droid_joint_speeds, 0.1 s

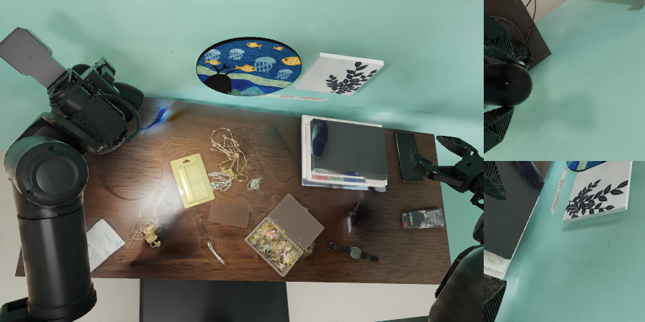R joints 14 -7 -41 -109 13 26 67, 382 -435 213, 76 32 -57, 38 -93 -2, 95. L joints 1 16 13 -119 83 43 70, 481 353 255, 61 24 -75, 65 -70 31, 56. Camera 148 196 885, 25 -23 -94, -6 -97 22

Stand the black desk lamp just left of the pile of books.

[0.00, 0.00, 0.00, 0.00, 0.00, 0.00, 0.00, 0.00, -0.01, 0.00, 0.01, -0.01, 0.02, -0.01, 0.01, 0.84]
